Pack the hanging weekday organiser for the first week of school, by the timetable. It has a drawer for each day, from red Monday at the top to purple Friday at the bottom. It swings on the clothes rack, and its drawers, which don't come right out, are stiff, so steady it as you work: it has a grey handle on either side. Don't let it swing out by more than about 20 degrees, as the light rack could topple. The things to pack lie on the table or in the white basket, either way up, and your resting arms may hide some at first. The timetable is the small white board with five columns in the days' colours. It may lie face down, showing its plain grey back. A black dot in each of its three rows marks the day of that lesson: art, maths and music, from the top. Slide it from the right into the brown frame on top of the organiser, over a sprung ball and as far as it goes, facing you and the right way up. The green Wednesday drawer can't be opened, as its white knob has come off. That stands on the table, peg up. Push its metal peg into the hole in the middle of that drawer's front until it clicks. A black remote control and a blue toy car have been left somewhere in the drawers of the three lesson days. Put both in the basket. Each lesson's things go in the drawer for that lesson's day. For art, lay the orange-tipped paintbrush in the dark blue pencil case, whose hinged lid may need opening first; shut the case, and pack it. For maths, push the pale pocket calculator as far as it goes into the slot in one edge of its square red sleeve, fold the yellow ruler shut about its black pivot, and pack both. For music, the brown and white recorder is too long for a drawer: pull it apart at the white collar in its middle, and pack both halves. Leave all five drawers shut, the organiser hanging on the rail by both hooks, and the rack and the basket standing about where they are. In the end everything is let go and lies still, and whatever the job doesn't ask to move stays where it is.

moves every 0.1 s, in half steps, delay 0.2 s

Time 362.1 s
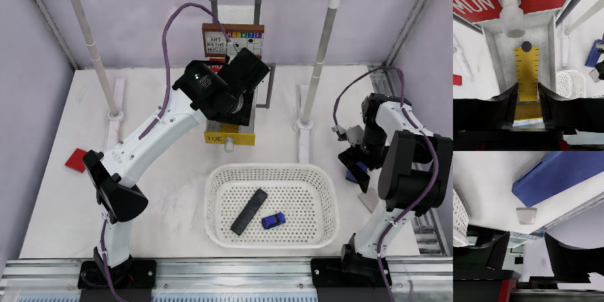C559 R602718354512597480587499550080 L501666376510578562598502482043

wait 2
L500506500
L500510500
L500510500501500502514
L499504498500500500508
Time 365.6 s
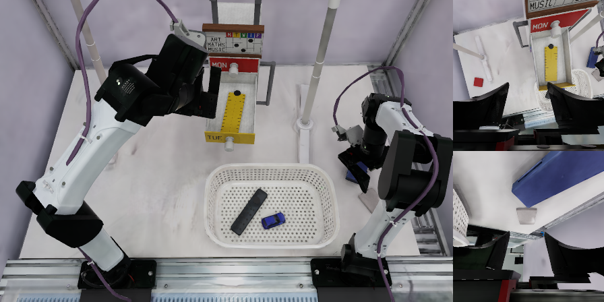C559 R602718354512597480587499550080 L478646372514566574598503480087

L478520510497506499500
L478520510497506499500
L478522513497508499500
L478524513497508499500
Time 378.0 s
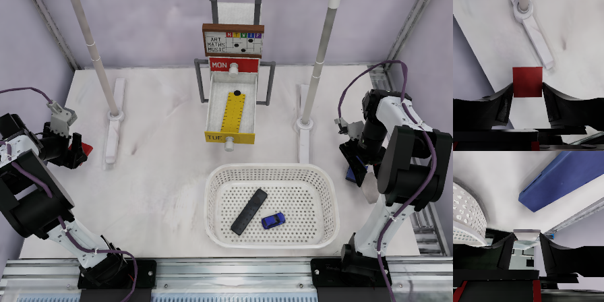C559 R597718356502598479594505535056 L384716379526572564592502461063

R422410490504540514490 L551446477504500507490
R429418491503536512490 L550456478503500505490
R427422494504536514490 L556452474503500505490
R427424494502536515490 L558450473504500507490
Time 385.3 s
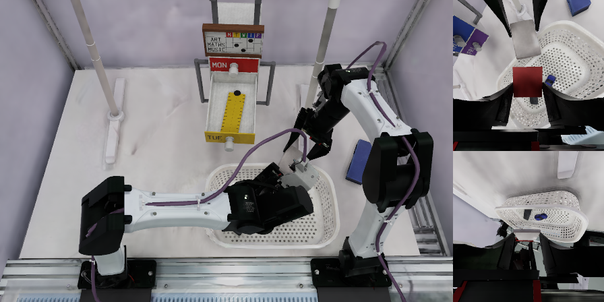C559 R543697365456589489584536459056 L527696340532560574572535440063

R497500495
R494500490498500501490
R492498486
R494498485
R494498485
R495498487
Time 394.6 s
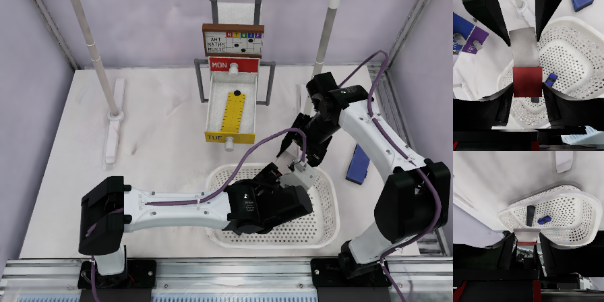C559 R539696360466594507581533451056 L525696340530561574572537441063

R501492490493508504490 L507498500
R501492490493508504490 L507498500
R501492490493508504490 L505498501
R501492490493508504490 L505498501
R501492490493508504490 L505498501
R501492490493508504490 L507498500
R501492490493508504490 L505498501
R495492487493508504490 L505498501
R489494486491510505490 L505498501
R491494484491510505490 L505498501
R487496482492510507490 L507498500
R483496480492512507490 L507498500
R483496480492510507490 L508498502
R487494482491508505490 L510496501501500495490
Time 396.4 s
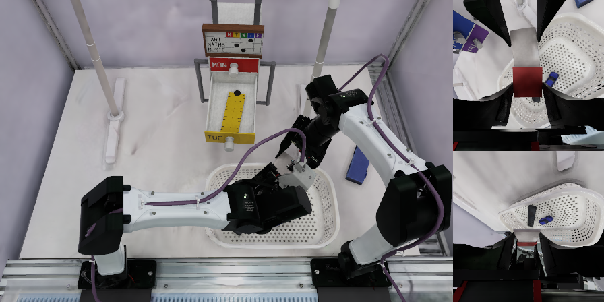C559 R538697359465593509579535449056 L524696340529562573571538440063

R491492484491506505490 L515496503502500492490
R491492484490506503490 L515496503502500492490
R491492484491506505490 L515496503502500492490
R491492484491506505490 L515496503502500492490
R491494484490506503490 L515496503502500492490
R491492484491506505490 L515496503502500492490
R491492484491506505490 L515496503502500492490
R493494483490510506490 L515496503502500492490
R495496484488514507490 L515496503502500492490
R497496483489518509490 L515496503502500492490
R499498482487520510490 L515496503502500492490
R494498478487518510490 L515496503502500492490
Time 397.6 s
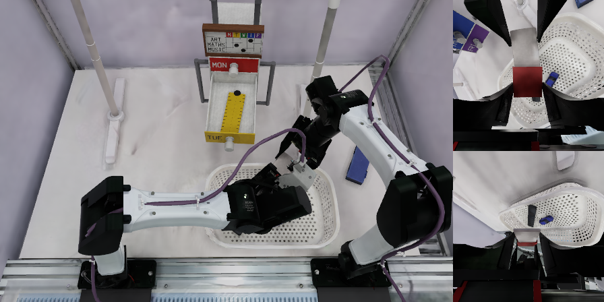C559 R538697359465593509578535448056 L524696340529562573571538441063

R491498477488514507490 L515494503502500492490
R491496480490510506490 L515494503502500492490
R490496483490508506490 L516494504502500492490
R491496484490506506490 L516494504502500492490
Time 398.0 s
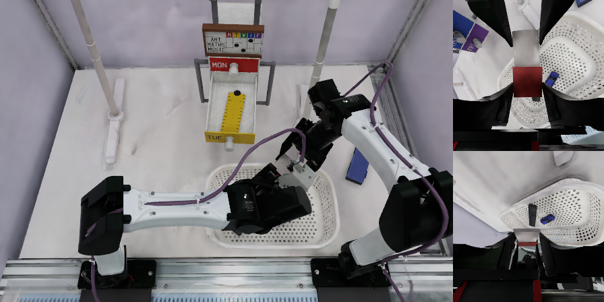C559 R538697358464593510574535443056 L524697340529562573571538440063

R491496484491506505490 L516494504504500491490
R491496484491506505490 L516494504504500491490
R491496484490506506490 L516494504502500492490
R491496484491504505490 L516494504504500491490
R491494484491504505490 L516494504504500491490
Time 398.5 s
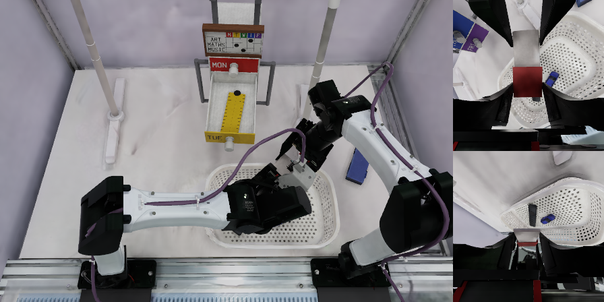C559 R538697358464593510574535442056 L524697340528562573571538440063

R491494484491504505490 L516494504502500492490
R491494484491504505490 L516494504504500491490
R491496484491504505490 L516494504504500491490
R491494484491504505490 L516494504504500491490
R491494484491504505490 L516494504504500491490
R482498473491504505490 L516494504504500491490
R472498461491504505490 L516494504502500492490
R466500450490504506490 L518494503503500489490
R464500447489504504490 L519492505503500489490
R476498463492506502490 L519494505504500491490
R475498461492504502490 L523492507504500486490
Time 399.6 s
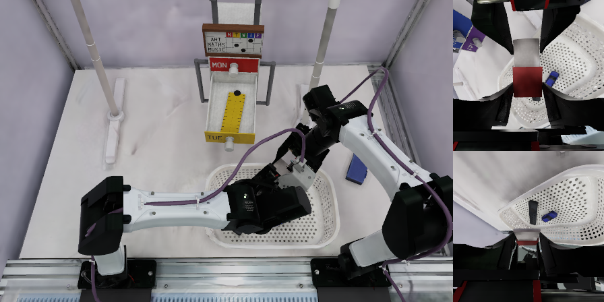C559 R535698354463592510573536442056 L523697339528563573570538440063

R475498457490502503490 L527490510504500484490
R474498452489500504490 L531490510504500484490
R474496452487500505490 L534488510505500481490
R481494460487498505490 L536488514507498480490
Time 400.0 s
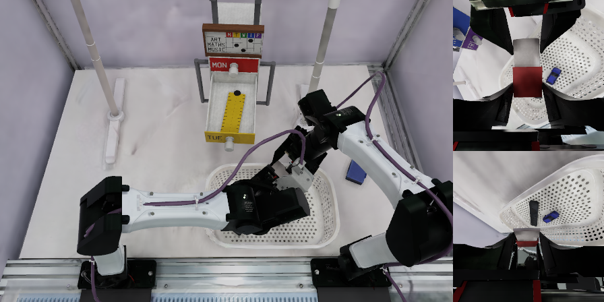C559 R533699353464593513572536441056 L521697338526564572569540439063

R490494467485496506490 L539488514507498480490
R493492472486496508490 L540488516508498479490
R497492476486496508490 L540488516508498479490
R497492476486496508490 L540488516508498479490
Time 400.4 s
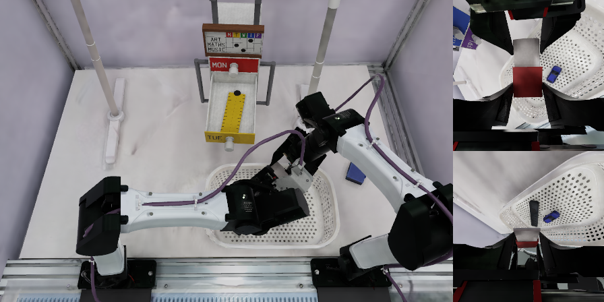C559 R533699353465593514572536440056 L521697338526565571568540439063

R496492474486496508490 L540488516508498479490
R493492476486494508490 L538488517508498479490
R491490477487494510490 L537488515508496479490
R491490477487494510490 L535488516508496479490
R491490477487494510490 L535488516509496481490
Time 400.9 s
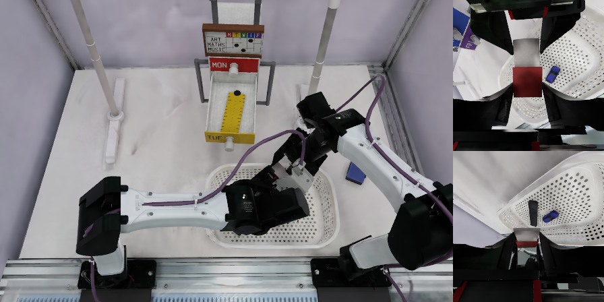C559 R533699352466593514571535439056 L521697338527565571568539438063

R491490477487494510490 L535488516509496481490
R491490477489494509490 L535488516509496481490
R491490477489494509490 L535488516509496481490
R490490478489494509490 L535488516509496481490
R491490477487494510490 L535488516509496481490
R491490477487494510490 L535488516509496481490
R491490477489494509490 L535488516509496481490
R490490478489494509490 L535488516509496481490
R492494482490496506490 L527492514507498484490
R495496487493496504490 L519494509503498489490
R495498491497498502490 L512496505503500494490
R496500498498498501490 L504500502501500497490
R498500497498498501517 L504498502
R498500497498498501517 L504498502
R497500495498498501516 L504498502
R508504505 L495502503
R516506511505502492500 L491504505
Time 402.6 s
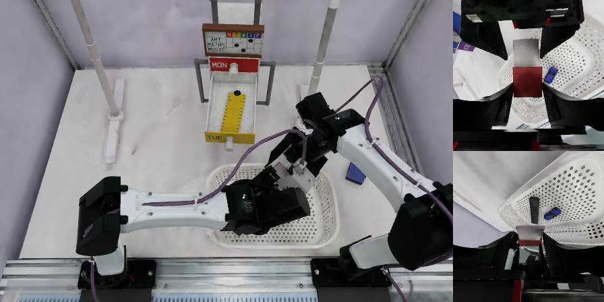C559 R531698351462592511571536439072 L523697337529565570568537437063

R516506511505502492500 L491504505
R516506511505500492500 L492504502
R524508521505502492500 L492504502
R530512531505502492500 L492504502
R528510528505500492500 L492506502
R529514534505500492500 L487508501
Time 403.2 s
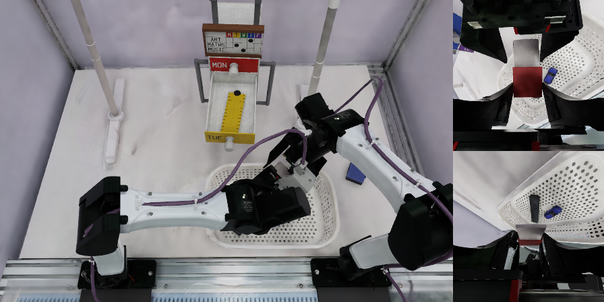C559 R531698350462592510570536439073 L524696338530565570568537437063

R528514535507496491500 L482510501500498507490
R529512537508498490500 L481512500499498510490
R529510537508496490500 L479512501499498510490
R524506530508496490500 L479512501499498510490
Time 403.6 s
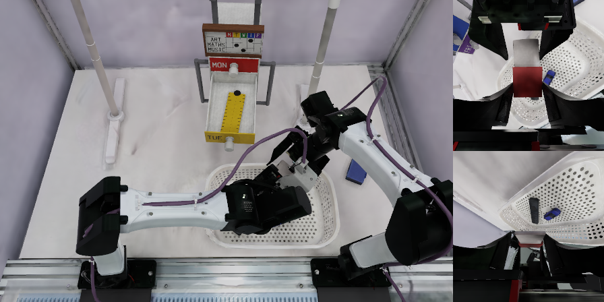C559 R533700353461591509569536437073 L525696338532563571569535437063

R526504529507496489500 L479512501499498510490
R526504529507496489500 L482510501499498510490
R529504529507496489500 L485508502500498507490
R526504524506498490500 L492504502
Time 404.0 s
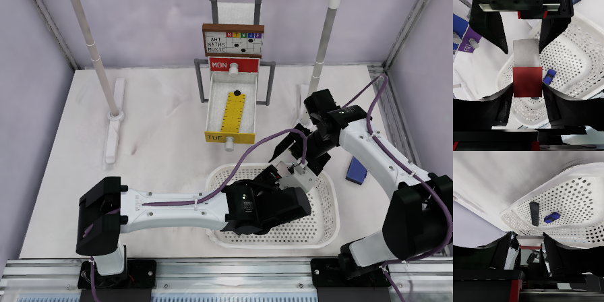C559 R535701355460591510569537438073 L524697338530564570569536437063

R524504516505498488500 L497502502
R520502511505496488500
R519502509505496488500
R519502509505496488500 L502498503
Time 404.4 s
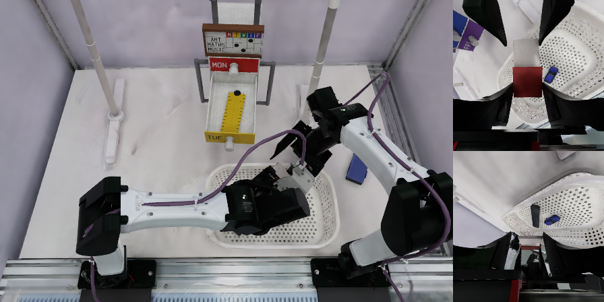C559 R536701358460591511568538438073 L522697337528566570568538437063

R519502509503498489500 L502498503
R518504508502498487500 L500498504
R517504506501500490500
R514506501499500491500
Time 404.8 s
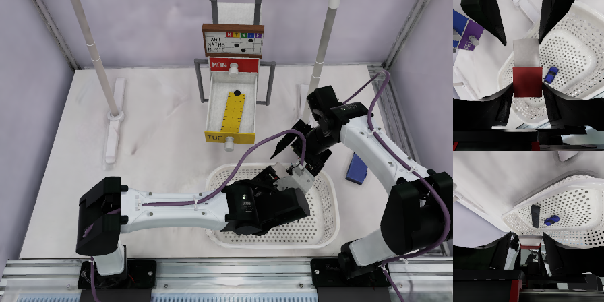C559 R536700358460591512570538439073 L522697337528565570568538437063

R511506498499502494500
R507504496
R502502496
R500502496
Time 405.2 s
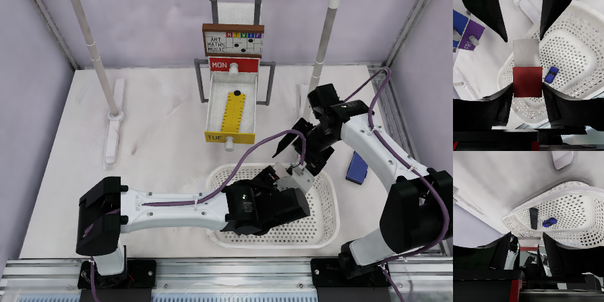C559 R538701359463592513571537440073 L522697337528565570568538437063

hold
hold
hold
R499504498498500501488
R500506500498500501488
